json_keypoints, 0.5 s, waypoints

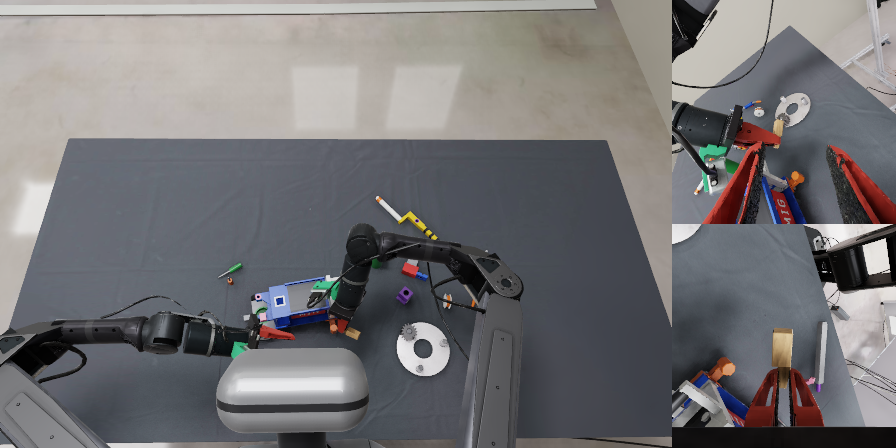R 318 -75 168, -53 17 -83, -73 40 55, 10. L 254 50 278, -5 -92 -39, -80 27 -53, 41. Camera 65 -30 1208, 45 -3 -89, -3 -100 2
{"right": {"points": [382.0, -95.8, 267.4, 328.8, -81.1, 159.8, 307.3, -69.2, 176.2]}, "left": {"points": [260.9, 160.0, 325.2, 230.0, 58.1, 262.1, 278.8, 41.5, 294.3]}}

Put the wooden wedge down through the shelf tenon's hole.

{"right": {"points": [375.1, -69.3, 284.1, 300.4, -50.6, 191.6, 294.2, -34.6, 202.0]}, "left": {"points": [261.1, 160.2, 325.0, 230.1, 58.2, 262.1, 278.8, 41.6, 294.3]}}
